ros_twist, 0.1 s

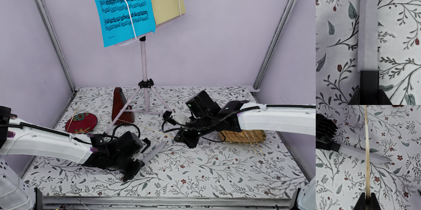R 249 -50 133, 25 57 -78, 91 -42 -1, 4. L 190 107 36, 37 -31 -88, -66 -75 -1, 24. Camera -177 8 663, 76 2 -65, 2 -100 -2

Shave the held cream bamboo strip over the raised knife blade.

right_twist: {linear: {x: 0.005, y: 0.000, z: -0.010}, angular: {x: 0.00, y: 0.00, z: 0.00}}
right_gripper: {position: 0.000}
left_twist: {linear: {x: -0.043, y: -0.073, z: 0.107}, angular: {x: -0.04, y: 0.02, z: 0.16}}
left_gripper: {position: 0.000}
